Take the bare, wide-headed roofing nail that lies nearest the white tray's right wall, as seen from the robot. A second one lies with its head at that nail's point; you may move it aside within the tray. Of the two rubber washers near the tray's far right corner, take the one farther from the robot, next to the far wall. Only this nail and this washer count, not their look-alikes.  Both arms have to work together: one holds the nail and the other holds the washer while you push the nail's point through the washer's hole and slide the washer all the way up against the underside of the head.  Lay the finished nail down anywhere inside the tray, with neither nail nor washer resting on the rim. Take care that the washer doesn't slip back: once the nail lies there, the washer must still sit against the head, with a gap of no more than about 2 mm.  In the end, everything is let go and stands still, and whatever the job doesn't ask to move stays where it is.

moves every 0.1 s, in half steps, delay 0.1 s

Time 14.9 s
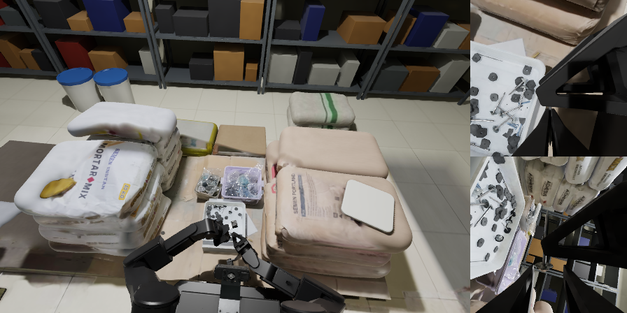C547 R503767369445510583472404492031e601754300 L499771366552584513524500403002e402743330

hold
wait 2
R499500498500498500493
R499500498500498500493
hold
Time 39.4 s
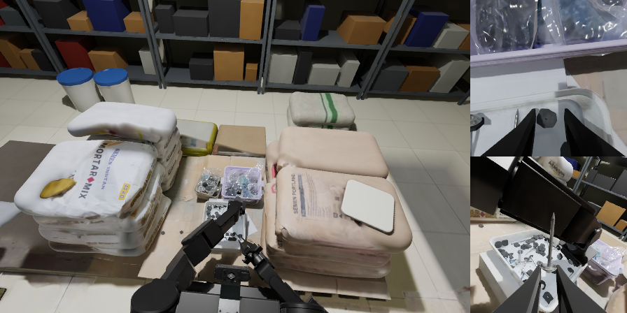C547 R511766363440509580573464558016e600762276 L510804427509588547598499481029e457740349

L491510496498498501494
L495510496
L495510496
L495508496
L495510496498500501490
L495508496498500501490
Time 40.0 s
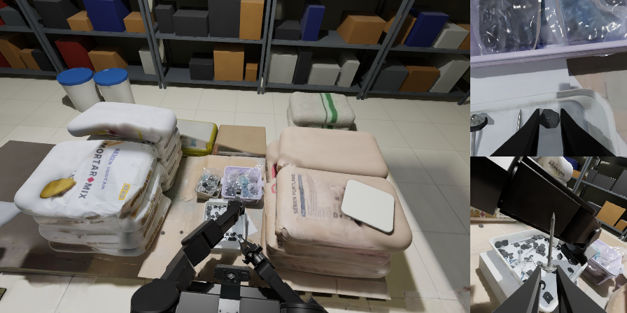C547 R511766363440509580573464558016e600762276 L509804427509588548598500482020e457740349

L495510496498500501493
L495510496498500501493
L495508496498500501493
L495510496
L497510495
L495510496
L497508495
L495510496
L497510495
L495510494
L495510496
L497508495
L495510494
L496506493
L495504491
L494494485
L493484481
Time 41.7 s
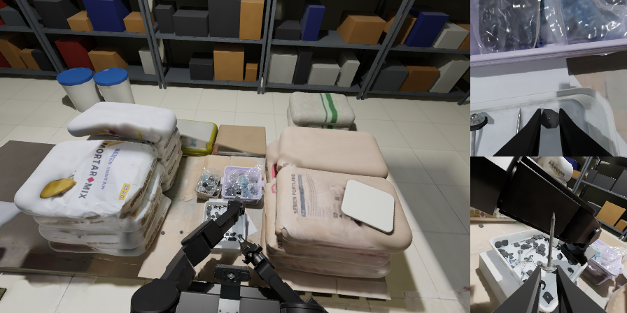C547 R511766363440509580573464558016e600762276 L509804426508588547598500482019e456741349

L493464481
L495444482503504496490
L501426477505512493490
L499420469507516492490
